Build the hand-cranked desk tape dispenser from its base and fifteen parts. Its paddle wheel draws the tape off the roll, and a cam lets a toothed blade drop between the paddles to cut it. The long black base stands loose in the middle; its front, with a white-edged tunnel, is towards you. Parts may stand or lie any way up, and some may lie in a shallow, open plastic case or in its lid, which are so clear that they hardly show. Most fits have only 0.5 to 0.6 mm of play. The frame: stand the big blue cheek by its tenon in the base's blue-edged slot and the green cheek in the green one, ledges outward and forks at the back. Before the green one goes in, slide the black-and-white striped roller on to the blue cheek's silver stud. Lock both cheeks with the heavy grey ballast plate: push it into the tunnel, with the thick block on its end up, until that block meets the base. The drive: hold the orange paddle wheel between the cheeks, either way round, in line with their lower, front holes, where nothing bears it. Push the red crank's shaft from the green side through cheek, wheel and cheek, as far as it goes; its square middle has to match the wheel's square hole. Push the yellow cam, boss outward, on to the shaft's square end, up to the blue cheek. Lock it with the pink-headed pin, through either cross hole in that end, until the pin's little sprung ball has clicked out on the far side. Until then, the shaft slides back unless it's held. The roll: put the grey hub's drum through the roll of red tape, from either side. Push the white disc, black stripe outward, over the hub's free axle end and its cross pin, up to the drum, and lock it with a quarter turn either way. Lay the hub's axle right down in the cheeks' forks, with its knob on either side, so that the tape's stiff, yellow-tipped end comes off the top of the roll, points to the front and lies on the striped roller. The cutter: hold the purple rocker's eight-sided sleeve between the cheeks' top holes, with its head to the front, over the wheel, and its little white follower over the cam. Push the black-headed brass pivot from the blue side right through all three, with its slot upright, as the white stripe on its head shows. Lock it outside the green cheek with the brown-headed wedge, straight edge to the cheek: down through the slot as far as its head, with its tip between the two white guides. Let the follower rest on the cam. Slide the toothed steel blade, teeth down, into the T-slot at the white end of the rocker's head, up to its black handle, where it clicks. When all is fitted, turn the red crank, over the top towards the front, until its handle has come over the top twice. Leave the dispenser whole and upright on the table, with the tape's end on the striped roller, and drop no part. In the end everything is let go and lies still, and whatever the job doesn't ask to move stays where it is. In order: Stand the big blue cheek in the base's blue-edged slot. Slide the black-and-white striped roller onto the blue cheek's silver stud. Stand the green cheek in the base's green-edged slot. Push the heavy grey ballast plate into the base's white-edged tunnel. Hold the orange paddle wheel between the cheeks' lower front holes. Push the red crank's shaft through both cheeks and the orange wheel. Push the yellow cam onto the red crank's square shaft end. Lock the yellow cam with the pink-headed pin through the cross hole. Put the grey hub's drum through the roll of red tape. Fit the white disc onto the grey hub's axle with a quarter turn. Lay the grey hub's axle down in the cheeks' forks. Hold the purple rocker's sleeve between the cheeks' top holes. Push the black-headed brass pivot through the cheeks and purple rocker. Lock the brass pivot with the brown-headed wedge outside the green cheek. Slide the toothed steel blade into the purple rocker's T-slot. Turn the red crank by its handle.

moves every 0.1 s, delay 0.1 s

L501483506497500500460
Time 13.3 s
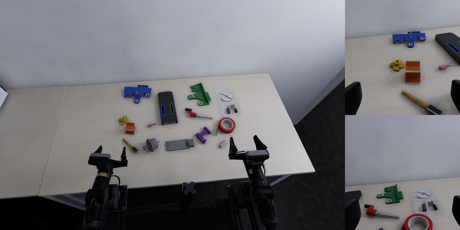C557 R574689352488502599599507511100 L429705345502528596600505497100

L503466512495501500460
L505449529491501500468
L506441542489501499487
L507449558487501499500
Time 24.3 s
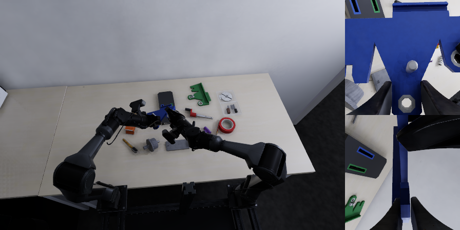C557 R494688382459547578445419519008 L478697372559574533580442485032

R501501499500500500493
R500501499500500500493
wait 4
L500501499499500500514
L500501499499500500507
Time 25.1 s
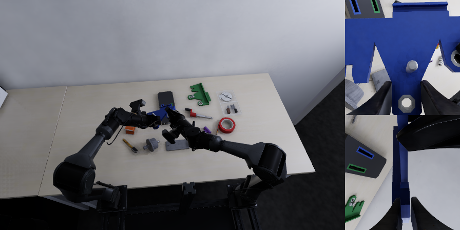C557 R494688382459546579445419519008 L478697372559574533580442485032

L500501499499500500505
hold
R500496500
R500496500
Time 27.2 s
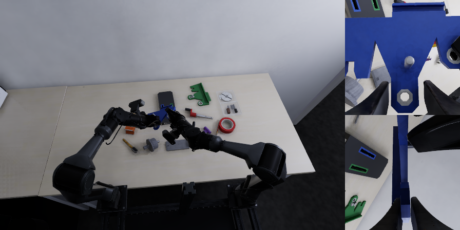C557 R494689382459547578444419520008 L476694370560574531580441487039

R497501507495507507493 L456473526512476504500
R495503513491513515493 L446482540516466505500
R492506521485521524493 L447498543518465504500
R493513526481527529493 L451509538519468503500
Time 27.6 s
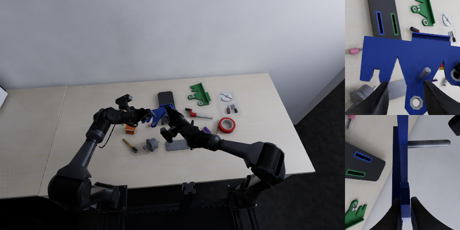C557 R491687384459546579458414529008 L462688379543571556584446505039

R495516530479531532493 L468508524514481502500
R496517530479532533493 L482501513509490501500
R496519530479533533493 L492495507505497501500
R496520529480533533493 L496494504504498501500
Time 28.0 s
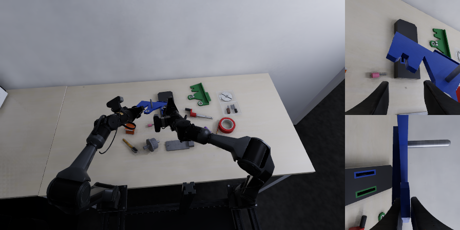C557 R488690393468551580503416555008 L455691384532566568583446513039

R496523527480533534493 L496495503503499501500
R497525526480533534493 L496495503503499501500
R497528525481533533493 L497496502
R497529524481534533493 L498498501
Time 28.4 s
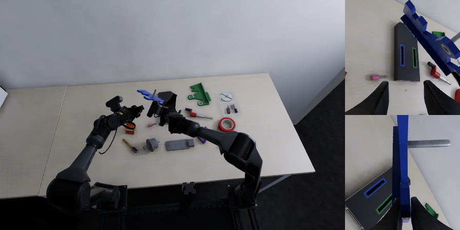C557 R486696400477557579546435560008 L454691385531565569583446513039

R497534522482534533493
R497537521482535533493
R498543520483534531493
R499547519484533529493
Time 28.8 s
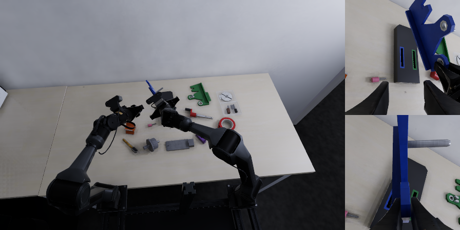C557 R483706407484565574588475540008 L454690385531564570583446513039

R501550515488527522493
R502550511491521516493
R503544506494512509493
R502537505497506504493
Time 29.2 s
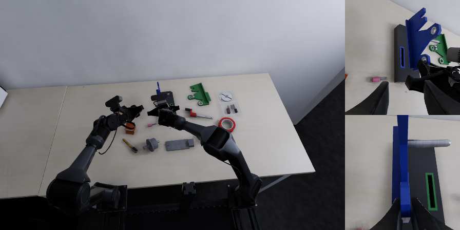C557 R483721410490571570599498516008 L454690385531564570583446512039

R501524504
R502515503
R503510502
R503508502
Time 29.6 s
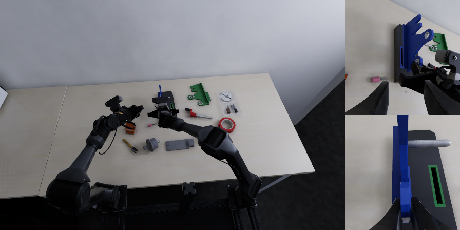C557 R483725411490570570599500514008 L454690385531564570583446512039

R504508501
R504508501
R503507501
R503506501
R502503501
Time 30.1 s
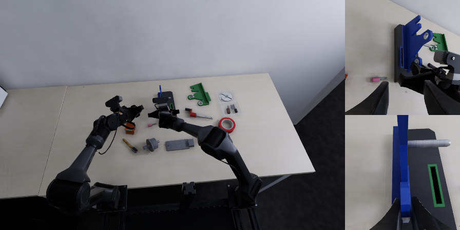C557 R484727411490571570599499514008 L454690385531564570583446512039

hold
hold
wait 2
R499499501500499501493
R499498502501498502493
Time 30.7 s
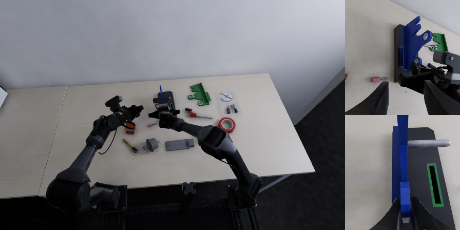C557 R484727411490571570599499515008 L454690385531564570583446512039

R499498502
R500498501
R500497501
R500498500
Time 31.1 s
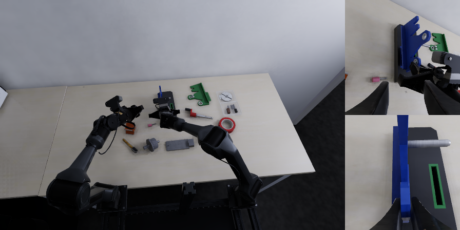C557 R484728412489571570599499517008 L454690385531564570583446512039

R500499500
R500500500
hold
hold
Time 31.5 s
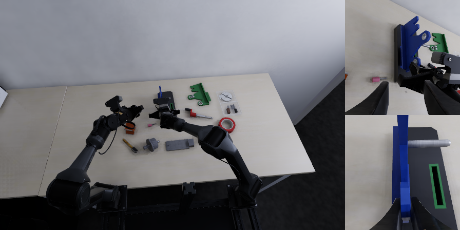C557 R484728412488570570599500517008 L454690385531564570583446512039

hold
hold
R500499500
R501500500500501500493
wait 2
R501501501
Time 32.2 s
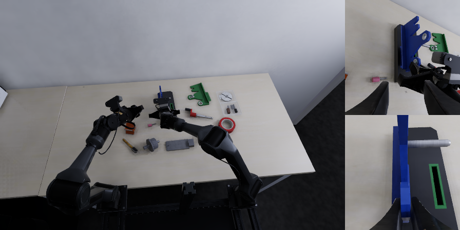C557 R484728412488570570599500516008 L454690385531564570583446512039

R500503500
R500504500
R500504500
R500506500
R500508500
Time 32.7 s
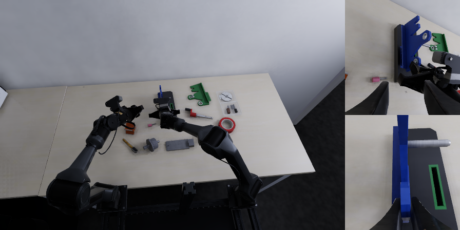C557 R484728412488570571599501516008 L454690385531564570583446512039

R500508500
R500507499
R500506499
R499506499
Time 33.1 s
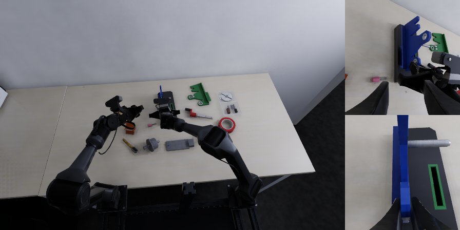C557 R484729412489570571599500515008 L454690385531564570583446512039

R499505499
R499503500
hold
hold
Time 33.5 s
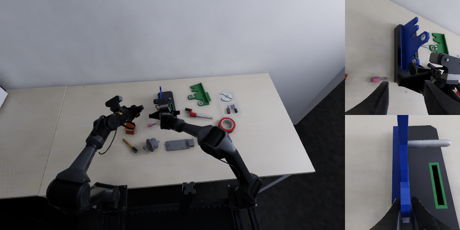C557 R484730412489570570599500516008 L454690385531564570583446512039

hold
R500504500
R499507499
R499509499
R499510500
R500511500
R500510500
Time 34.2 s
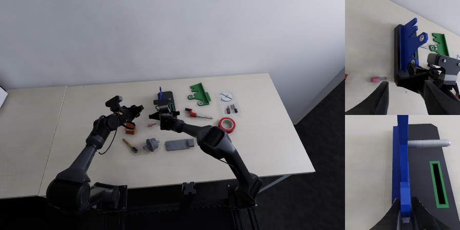C557 R484732412489570571599500516008 L454690385531564570583446512039

R500506500
R500505500
R500503500
hold
